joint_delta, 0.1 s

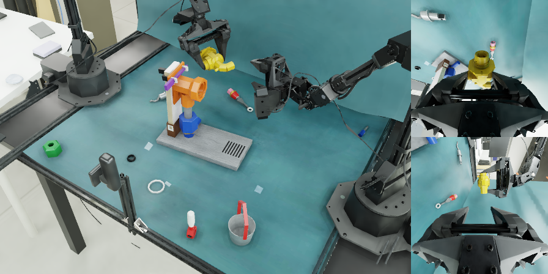R joints -24 3 51 -12 -46 -82, 168 -46 165, 29 94 -17, 4 17 98, 63. L joints 32 0 17 -16 56 -113, 170 97 162, -4 -37 -93, 88 -46 14, 60. Camera -682 -439 796, 61 40 -69, 55 -84 0

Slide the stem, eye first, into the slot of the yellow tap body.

R500500500500500501501 L497546446487500426458
